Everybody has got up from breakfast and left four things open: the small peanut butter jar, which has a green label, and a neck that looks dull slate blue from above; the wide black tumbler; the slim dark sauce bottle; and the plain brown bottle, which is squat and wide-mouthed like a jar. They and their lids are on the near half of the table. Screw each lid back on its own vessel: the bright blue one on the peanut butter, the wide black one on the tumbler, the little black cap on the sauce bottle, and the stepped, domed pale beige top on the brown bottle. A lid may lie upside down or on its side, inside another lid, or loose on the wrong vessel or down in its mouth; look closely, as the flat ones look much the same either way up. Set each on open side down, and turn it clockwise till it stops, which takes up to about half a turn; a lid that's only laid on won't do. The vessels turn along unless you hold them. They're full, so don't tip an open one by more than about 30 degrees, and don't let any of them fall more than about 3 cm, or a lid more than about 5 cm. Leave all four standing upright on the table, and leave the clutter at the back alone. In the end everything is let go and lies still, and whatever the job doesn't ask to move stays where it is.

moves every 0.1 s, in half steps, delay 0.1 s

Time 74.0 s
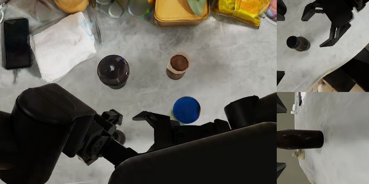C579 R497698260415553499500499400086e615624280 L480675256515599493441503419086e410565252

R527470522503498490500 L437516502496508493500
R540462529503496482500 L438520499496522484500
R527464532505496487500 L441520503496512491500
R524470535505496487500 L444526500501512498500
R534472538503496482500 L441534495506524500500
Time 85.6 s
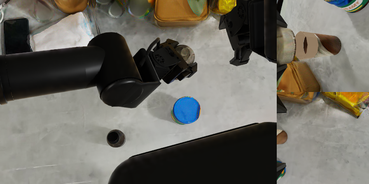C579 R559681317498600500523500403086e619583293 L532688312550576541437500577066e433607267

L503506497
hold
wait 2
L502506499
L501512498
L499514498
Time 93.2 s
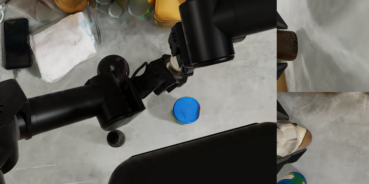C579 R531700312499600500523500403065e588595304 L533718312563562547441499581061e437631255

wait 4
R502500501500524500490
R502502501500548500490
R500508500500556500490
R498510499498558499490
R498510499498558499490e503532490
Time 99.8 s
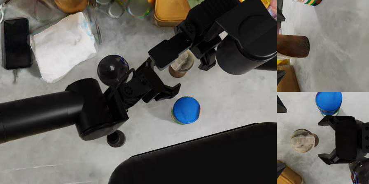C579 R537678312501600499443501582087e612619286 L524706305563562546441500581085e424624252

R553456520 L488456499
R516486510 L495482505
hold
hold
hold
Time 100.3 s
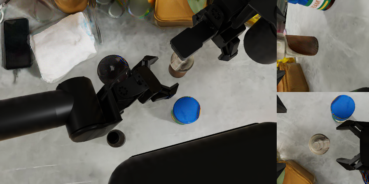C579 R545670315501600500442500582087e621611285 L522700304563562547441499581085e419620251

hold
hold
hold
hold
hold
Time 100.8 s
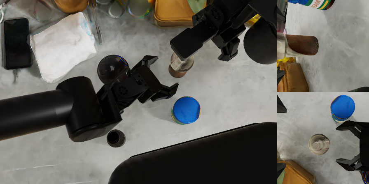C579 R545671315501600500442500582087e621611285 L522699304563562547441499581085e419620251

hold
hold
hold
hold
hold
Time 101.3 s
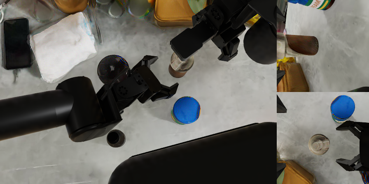C579 R545671315501600500442500581087e621611285 L522699304563562547441499581085e419620251

done
